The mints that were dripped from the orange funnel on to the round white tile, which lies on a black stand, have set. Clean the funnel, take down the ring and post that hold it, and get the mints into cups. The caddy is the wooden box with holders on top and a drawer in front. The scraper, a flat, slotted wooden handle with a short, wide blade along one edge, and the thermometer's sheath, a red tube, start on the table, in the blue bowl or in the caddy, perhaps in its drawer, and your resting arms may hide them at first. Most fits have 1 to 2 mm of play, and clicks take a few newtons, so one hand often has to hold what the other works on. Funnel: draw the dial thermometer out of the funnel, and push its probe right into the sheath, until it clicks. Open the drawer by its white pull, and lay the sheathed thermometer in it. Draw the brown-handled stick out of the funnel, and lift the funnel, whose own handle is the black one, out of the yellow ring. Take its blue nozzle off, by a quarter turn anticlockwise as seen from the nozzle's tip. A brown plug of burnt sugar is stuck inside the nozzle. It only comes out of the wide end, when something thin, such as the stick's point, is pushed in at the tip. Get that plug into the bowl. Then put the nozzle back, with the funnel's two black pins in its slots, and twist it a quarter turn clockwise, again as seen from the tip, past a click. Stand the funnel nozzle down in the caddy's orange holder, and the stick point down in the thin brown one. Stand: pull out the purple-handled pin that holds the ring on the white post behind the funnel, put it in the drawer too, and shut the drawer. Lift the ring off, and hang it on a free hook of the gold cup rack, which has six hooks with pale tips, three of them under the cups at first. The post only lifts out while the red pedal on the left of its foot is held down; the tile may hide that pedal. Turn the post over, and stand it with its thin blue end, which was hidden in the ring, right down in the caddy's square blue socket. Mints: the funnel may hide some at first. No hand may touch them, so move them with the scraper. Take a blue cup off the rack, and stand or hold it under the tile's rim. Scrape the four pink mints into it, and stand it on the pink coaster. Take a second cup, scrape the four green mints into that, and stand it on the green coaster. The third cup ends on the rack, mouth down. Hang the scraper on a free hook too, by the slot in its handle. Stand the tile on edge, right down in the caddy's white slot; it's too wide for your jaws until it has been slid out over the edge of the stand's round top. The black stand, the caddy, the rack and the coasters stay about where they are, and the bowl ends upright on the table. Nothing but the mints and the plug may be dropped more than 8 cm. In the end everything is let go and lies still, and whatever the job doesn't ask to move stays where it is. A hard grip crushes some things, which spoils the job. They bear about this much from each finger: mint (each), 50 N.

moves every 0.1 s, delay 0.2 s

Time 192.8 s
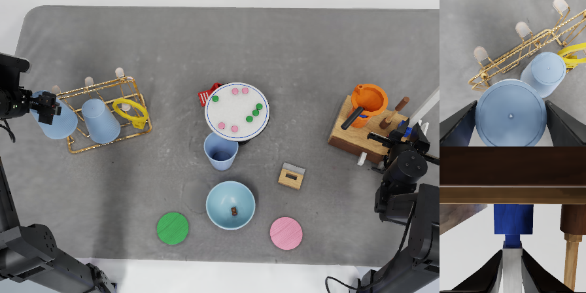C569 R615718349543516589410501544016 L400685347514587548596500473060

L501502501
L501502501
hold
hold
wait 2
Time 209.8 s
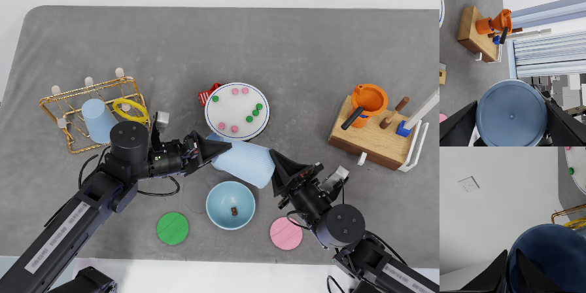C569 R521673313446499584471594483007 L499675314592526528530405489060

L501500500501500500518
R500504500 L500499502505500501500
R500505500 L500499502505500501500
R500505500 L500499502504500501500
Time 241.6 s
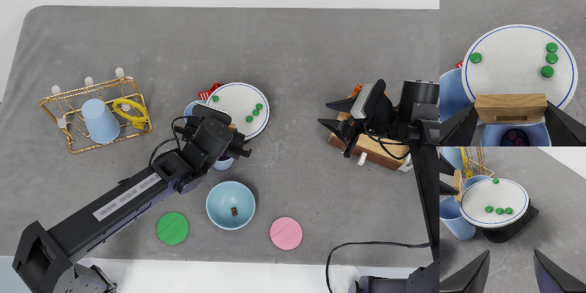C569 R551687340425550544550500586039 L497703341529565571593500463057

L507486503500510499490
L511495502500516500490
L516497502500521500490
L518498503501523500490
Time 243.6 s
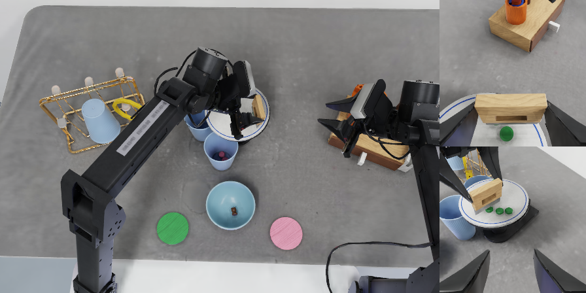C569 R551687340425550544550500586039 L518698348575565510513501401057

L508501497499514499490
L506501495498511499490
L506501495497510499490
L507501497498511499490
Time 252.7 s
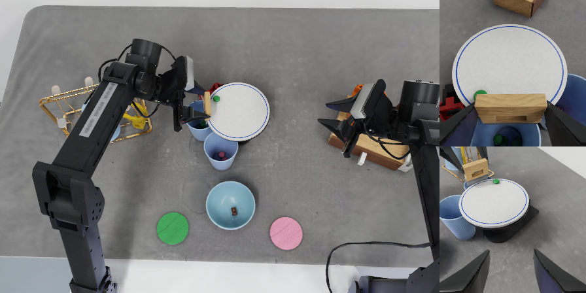C569 R551687340425550544550500586039 L488703354577564503506498400058

L506490505499490500490
L508494512499485500490
L510493516500482499490
L510494519500480499490
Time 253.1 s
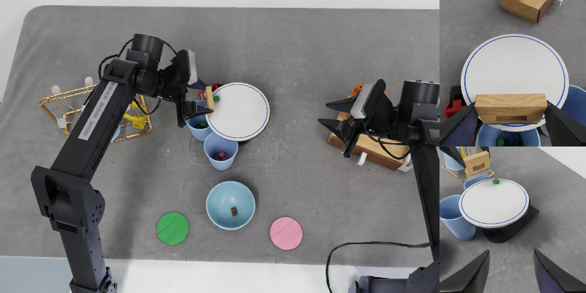C569 R551687340425550544550500586039 L490699355576564509514498401058

L509494518500480499490
L506494513501485499490
L504494510501488499490
L503495509501490499490
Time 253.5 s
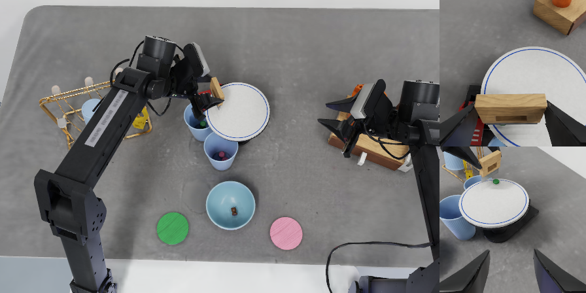C569 R551687340425550544550500586039 L495699362572565526536498407058

L503495508501491499490
L503495507501492499490
L502495505501494500490
L501497504501495500490
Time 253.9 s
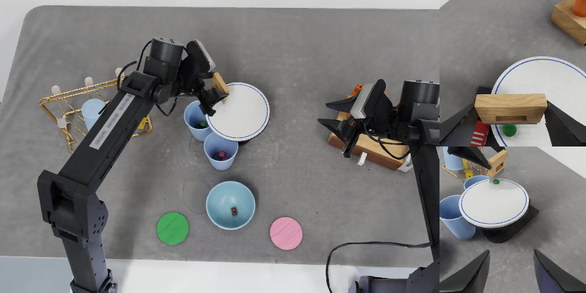C569 R551687340425550544550500586039 L496699365568564535547498412058

L501500505500495500490
L502501506501495499490
L501501503501497500490
hold
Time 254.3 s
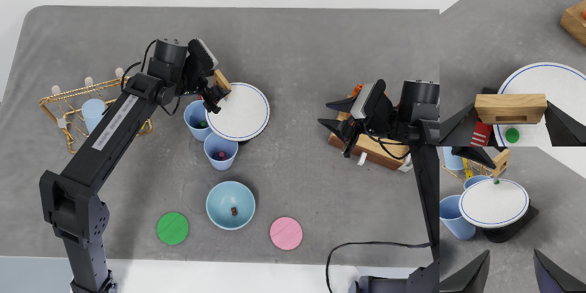C569 R551687340425550544550500586039 L497698367566564539553498415058

hold
hold
L500506500
L500512500500499500490
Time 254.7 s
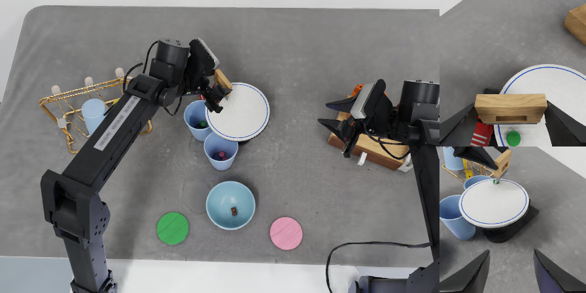C569 R551687340425550544550500586039 L497699367565564541554499416058

L498511499
L496506498
L490500494
L485499490
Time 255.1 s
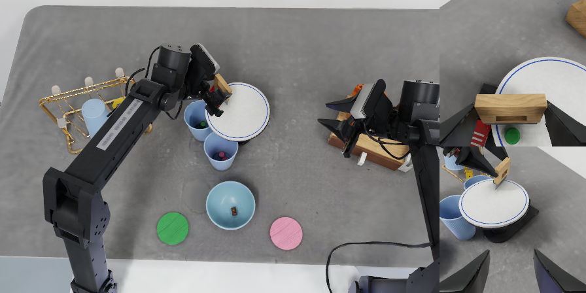C569 R551687340425550544550500586039 L497703367564565541555498416058

L482499488
L482499487
L484499488
L486499489
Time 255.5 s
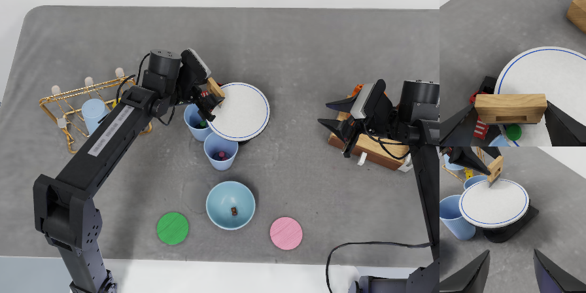C569 R551687340425550544550500586039 L492703364564564542556498417058

L492499493
L497499496
L500492498
L500486498
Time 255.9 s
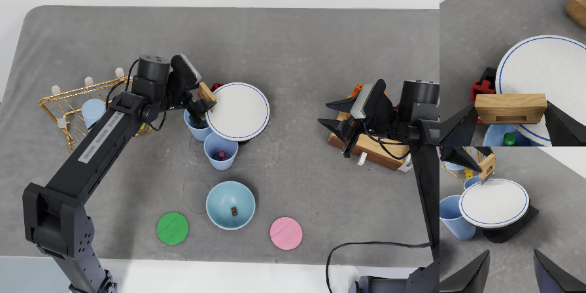C569 R551687340425550544550500586039 L488703361564564542556498417058

L501482499
L501482499
L501488498
L500495498
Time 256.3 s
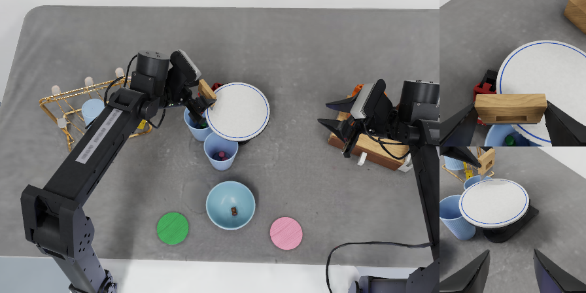C569 R551687340425550544550500586039 L488699362564564541555498417058

L500497498
L500496499
L500496499
L500496499
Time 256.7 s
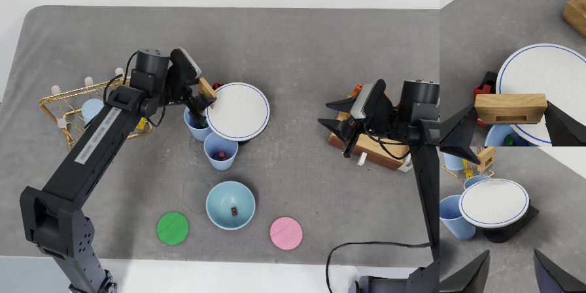C569 R551687340425550544550500586039 L488698361564565541555498417058

L500496499
L500497500
L500498500
hold
hold
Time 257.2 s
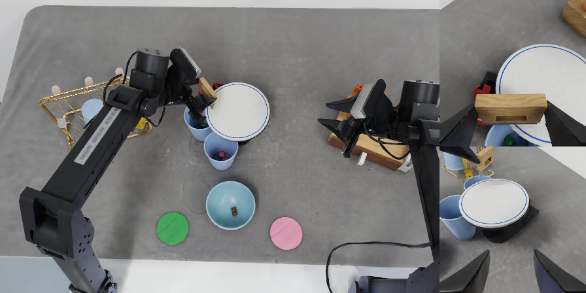C569 R551687340425550544550500586039 L488698361564564541555498417058

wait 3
R497505498503501501489 L489501497500496500490
R495511496506502503489 L478502495501491500490
R495510497507503503493 L468503494501487500490
R495506499507503503500 L464505493501485499490
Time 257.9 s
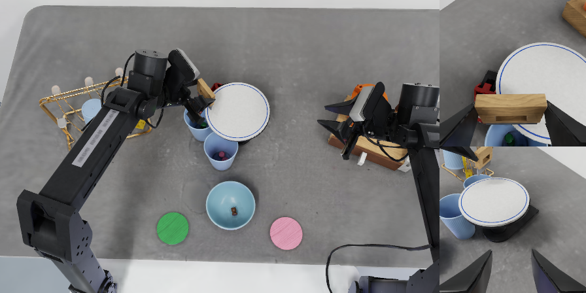C569 R550689339425549545551499586032 L486698360564564543557499418058

R495503499505502502500 L467504494501486499490
R497501500491508509500 L467504493501486499490
R500499501477514516500 L465504491501486499490
R500498501471517519500 L465504491501486500490
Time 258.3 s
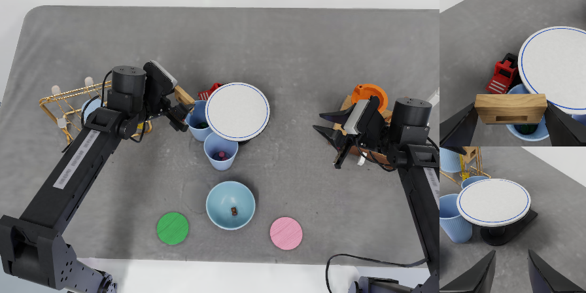C569 R549692337425543550554498584028 L473699357556563554570500428058

R500499500469518521500 L466504490502486500490
R501499501468519521500 L465505488502485499490
R501499501469518521500 L464504488501485499490
R501500501469518521500 L464503488501485499490
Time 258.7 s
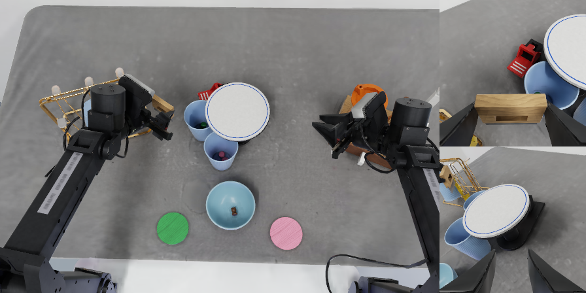C569 R548692338425543550565538565028 L460700352546562564581501441058

R500499501469518521500 L464504487502486499490
R500499501469518521500 L464504486502486499490
R500500500468518521500 L464504486502486499490
R500500501468518522500 L464504486502485499490
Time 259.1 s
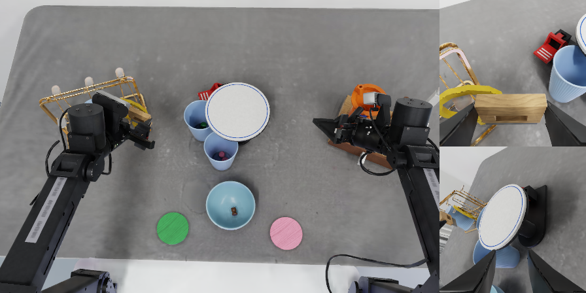C569 R549692338425542551561575527028 L446701347534561572590501456058

R500500501469518521500 L464504487502486499490
R496505498482512515500 L463504489502485499490
R491509496495506510500 L462504490502485499490
R489508496503502506500 L466503492502486499490
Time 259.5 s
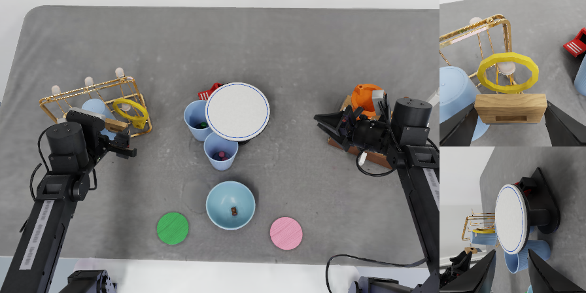C569 R549693338425542551539591484028 L433703341521558578596501473058

R484509495507502507500 L465503495502486499490
R479514492509502509500 L462504497503484499490
R482511494509502508500 L468503498502486499490
R482509495510503509500 L468502502503486499490
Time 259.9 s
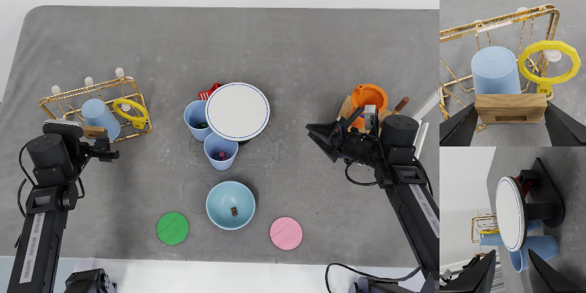C569 R544699335423534553529594482028 L419704339508556582600500490058

R480511495510503510500 L467503504503486499490
R482511495509503510500 L471504504502487499490
R485504497509503510500 L479503504502490500490
R488501498508503508500 L484503503502493500490
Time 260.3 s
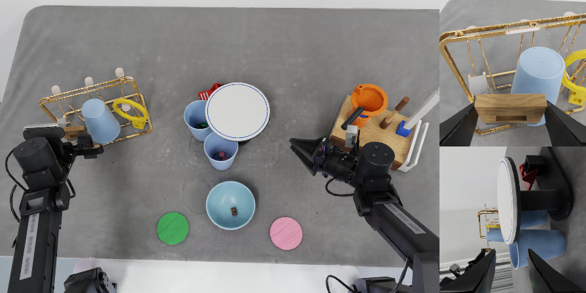C569 R535707331420521556518598489028 L408705340494554584600499507058

R489501497507502507500 L487503503501494500490
R492500498506502506500 L489502502500495499490
R494500498505502505500 L491502502500496499490
R497498500504502503500 L494500501501497500490
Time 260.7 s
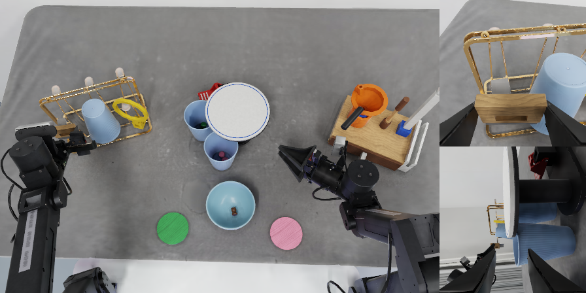C569 R530710329419509557508600495028 L402706341488553584599499515058

R497498499504501503500 L496500501
R496500499503501503500 L497500501
R495501498503501504500 L497501500
R496501498503501504500 L498502500
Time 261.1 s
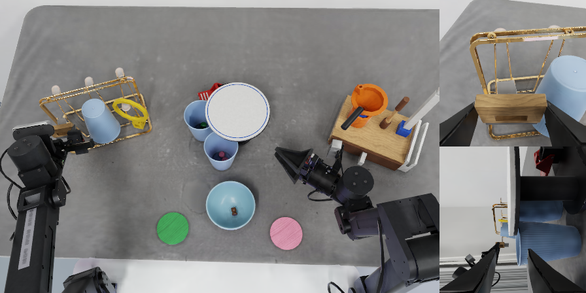C569 R528711328418504558504600498028 L401706341486552584599499517058

R497500498503501503500 L498502500
R499498499503501502500 L498502500
R501497500
R501498500
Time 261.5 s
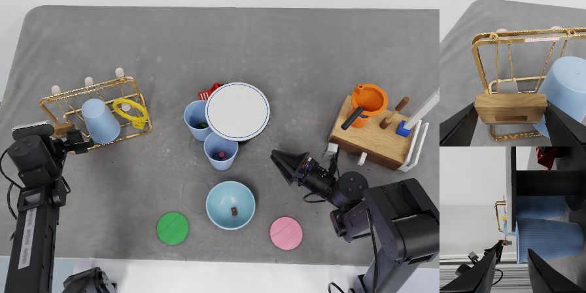C569 R526713327418500557500600500028 L401706341485552584598499518058

hold
hold
hold
hold
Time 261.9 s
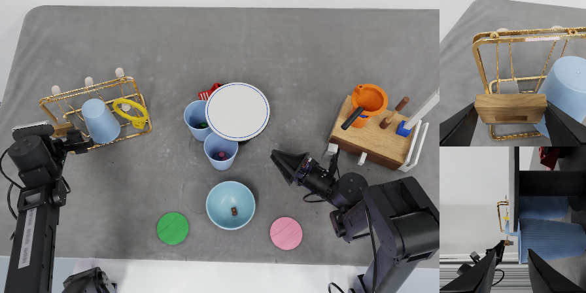C569 R526712327418499557499600501028 L401706341485552584598499518058

hold
hold
L498500504499499501490
L496501509498499502490
L496500514
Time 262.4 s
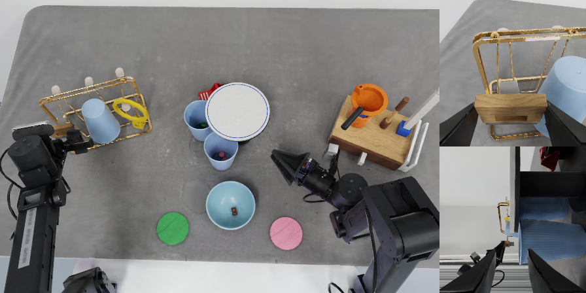C569 R526712327419498558499600502028 L400706341485552584598499518058

L496499516
L497501515
L498502513
L499501508
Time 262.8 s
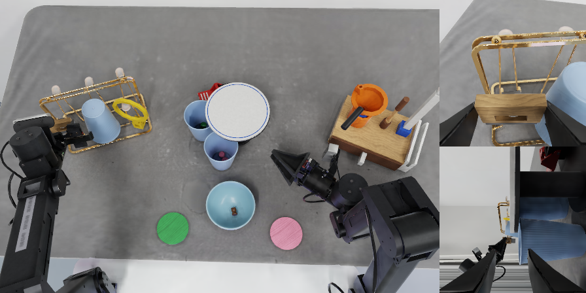C569 R526712327419498558499600502028 L399708346484554583598500519058

L500500503
L501501500500500500526
L501501500500500500526
L501500500500500500521
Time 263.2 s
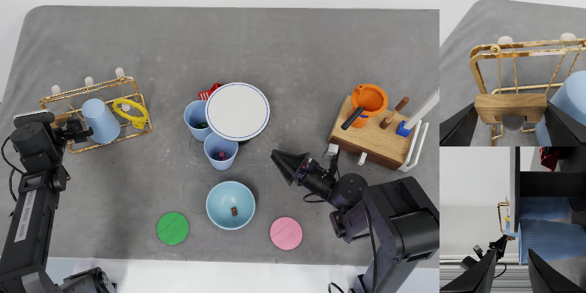C569 R526712327419498558499600502028 L398708349483553583598501519059

hold
hold
hold
hold
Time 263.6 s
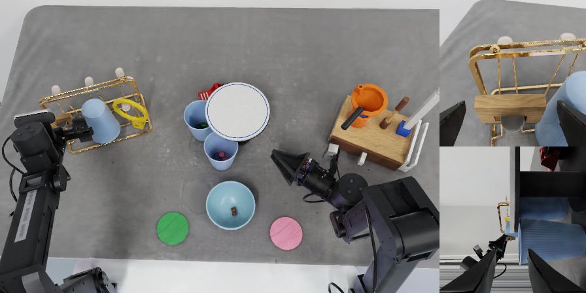C569 R526712327419498558499600502028 L398708349483553583598501519082

L503494490
L505487479
L506484474
L506486474
L504494484
L502499493
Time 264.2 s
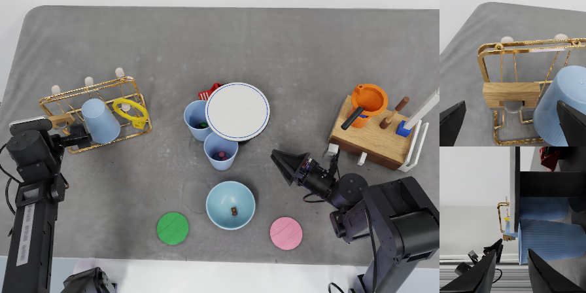C569 R526712327419498558499600502028 L400703342482552584598501520082

L501502498
hold
hold
hold
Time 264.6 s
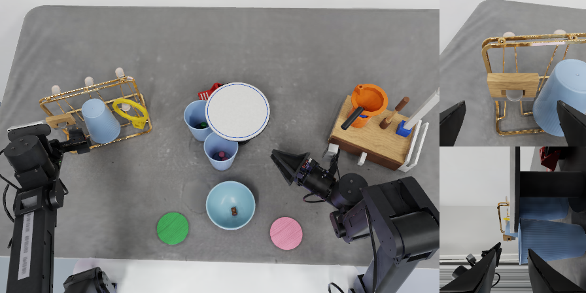C569 R526712327419498558499600502028 L400702339482553583598501521082

hold
hold
hold
L513496505499505500474
L525492509498509499474
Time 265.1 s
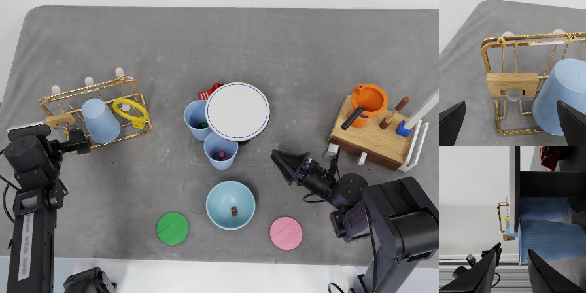C569 R526712327419498558499600502028 L400702339483553583598501520082

L533490513498512498486
L536493513498513498500
L536494513497512498500
L523496509498508499500
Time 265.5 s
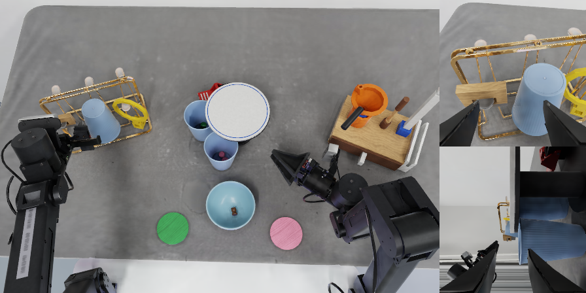C569 R526712327419498558499600502028 L410699342493554584600500508057

L523498509498508499500
L530499511498510499500
L537497513498513498500
L526498509498509498500
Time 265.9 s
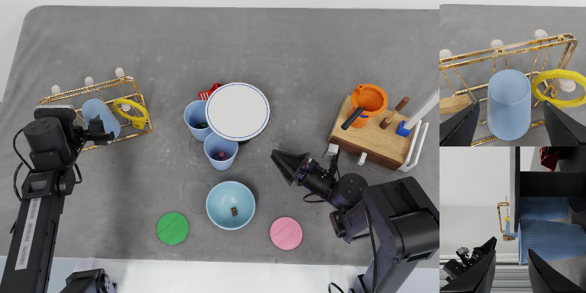C569 R526712327419498558499600502028 L420698346504556583600498496057

L525501510498509499500
L531503512498511499500
L537503513498513498500
L526501509499509499500
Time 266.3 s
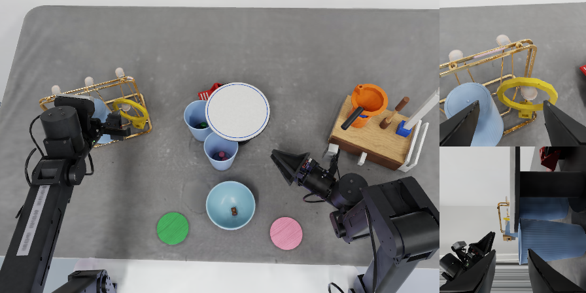C569 R526712327419498558499600502028 L431697349516558580598496483057

L526503510499509499500
L530505513499510499500
L537507514498513498500
L526503510499509498500
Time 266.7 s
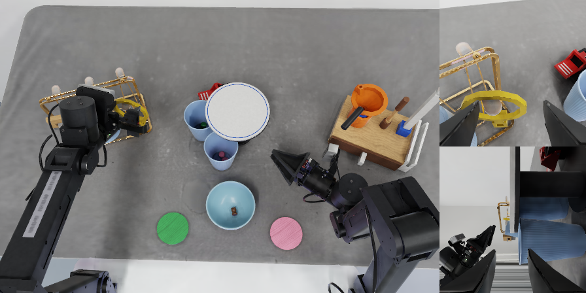C569 R526712327419498558499600502028 L443699353528560575595494470057

L526503510499509498500
L530505513499510499500
L537508514499513499500
L527505509499509499500
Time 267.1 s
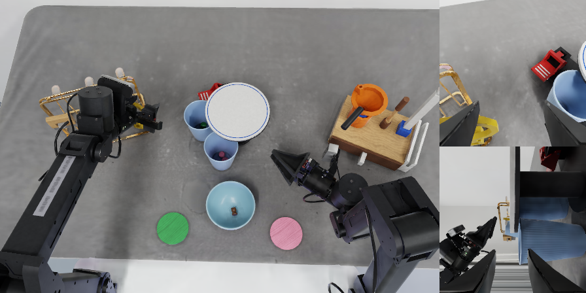C569 R526712327419498558499600502028 L454701357539561569590491458057

L527503509499509498500
L530504512499511498500
L537508513498514498500
L526506508498510499500
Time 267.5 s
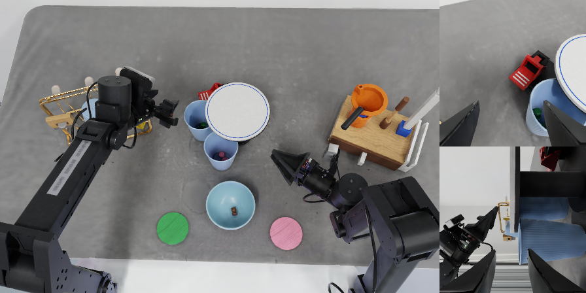C569 R526712327419498558499600502028 L465703361549561563584489446057

L527505507498509499500
L532506510498511499500
L537508512497513499500
L526507507497509499500
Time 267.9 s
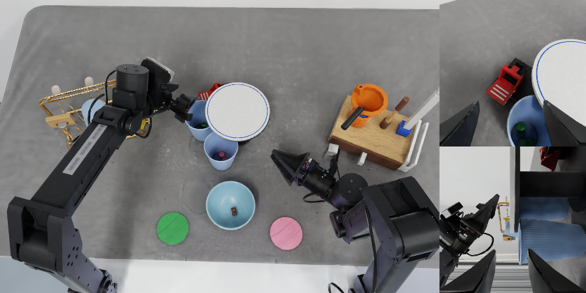C569 R526712327419498558499600502028 L477704364558561554575486436057

L526505506498510499500
L531504509498511499500
L532506509497512499500
L524507505497509500500
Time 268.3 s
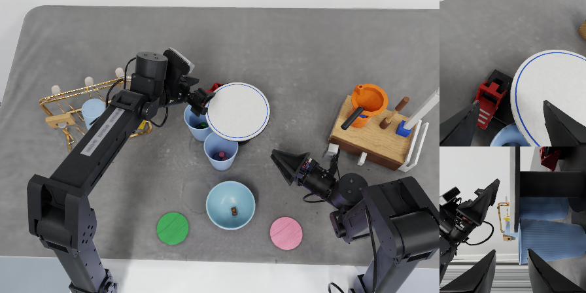C569 R526712327419498558499600502028 L488705368566560545565484426057

L520508503497508500500
L517509504498506500500
L515510503498506499500
L513509502498505499500
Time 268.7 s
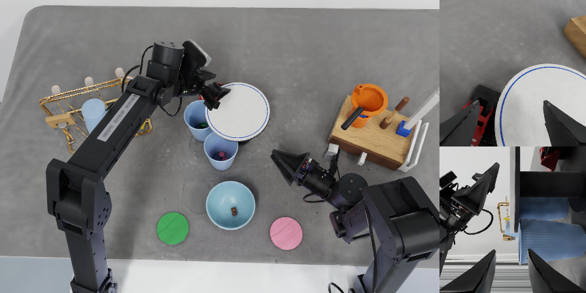C569 R526712327419498558499600502028 L497706370571561536557482420057

L508509501498503500500
L505511500
L503513499
L503514500
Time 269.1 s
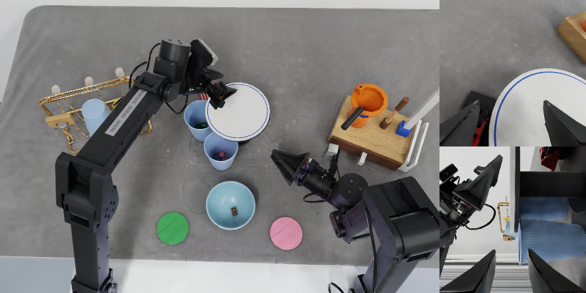C569 R526712327419498558499600502028 L501708371573560532553480417057

L503514500
L503512500
L503509500
L502507500
